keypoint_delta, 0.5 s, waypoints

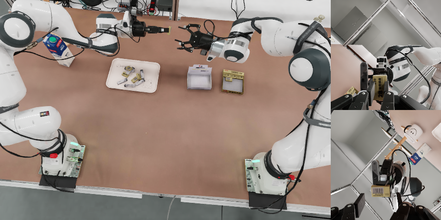R 80 789 771, -95 -6 29, -25 71 -66, 59. L 21 781 787, 98 -11 -14, -18 -71 -68, 19. Camera 1085, 2 91 41, 100 -2 0

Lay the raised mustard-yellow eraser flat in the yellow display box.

R486492500500504507500510499 L499500498504515513497489487
